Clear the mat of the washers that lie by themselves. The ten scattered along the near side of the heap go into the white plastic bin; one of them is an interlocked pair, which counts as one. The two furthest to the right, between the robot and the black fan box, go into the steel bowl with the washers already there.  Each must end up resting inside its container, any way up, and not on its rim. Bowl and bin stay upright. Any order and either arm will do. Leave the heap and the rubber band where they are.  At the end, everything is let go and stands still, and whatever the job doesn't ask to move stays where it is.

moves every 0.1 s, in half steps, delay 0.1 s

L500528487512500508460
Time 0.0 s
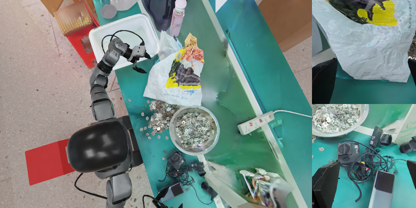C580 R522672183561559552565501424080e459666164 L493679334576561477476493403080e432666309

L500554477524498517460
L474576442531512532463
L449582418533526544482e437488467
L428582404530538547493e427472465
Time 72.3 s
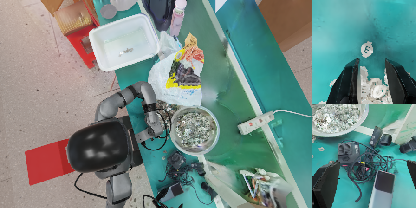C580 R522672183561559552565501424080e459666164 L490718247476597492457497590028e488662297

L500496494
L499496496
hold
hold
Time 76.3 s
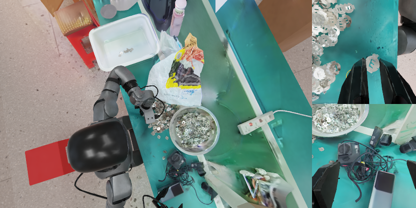C580 R522672183561559552565501424080e459666164 L484706275481593467409471470014e460658315

L510482644529424502490
L510480655532430501490
L508476660530434498490
L508470662532440493490e467438499
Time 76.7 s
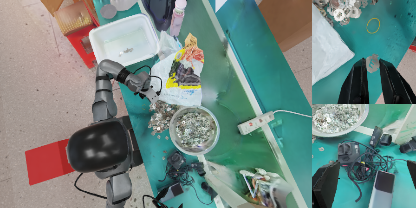C580 R522672183561559552565501424080e459666164 L484703300491597478432477430014e448649318

L508464662534444489490
L506454661533450484490
L501450662532452482490
L493444663535456479490
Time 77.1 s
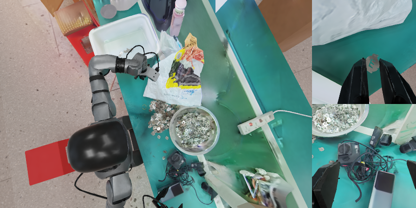C580 R522672183561559552565501424080e459666164 L484698327500600494458495409014e444641318

L486440663538460477490
L465452662540464483490
L449462660541466485490
L415508642537470496490
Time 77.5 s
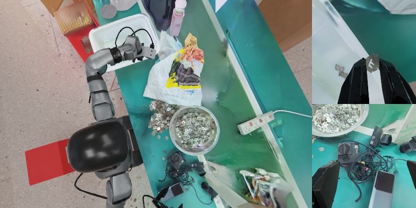C580 R522672183561559552565501424080e459666164 L481691354511598515482517403014e442639317

L399542623531472503490
L390572594527478508490
L386586576524480511490
L393584551521484514490
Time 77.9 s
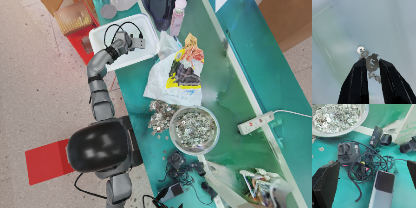C580 R522672183561559552565501424080e459666164 L466701372510594531498531405014e440647317

L406574538519488513490
L425550526517492512490
L438536520513494511490
L459512515509498510525
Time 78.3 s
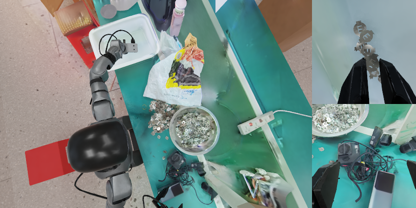C580 R522672183561559552565501424080e459666164 L455715377506592539504539408014e439656315

L466502511507498511525
L475492510505500510518
L476494508503500510500
L476494506503500510500
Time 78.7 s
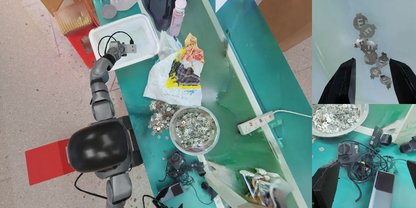C580 R522672183561559552565501424080e459666164 L453717377506591541504541409038e439657315

L476492506503498510500
L482494504502498507500
L490494505
L494496504
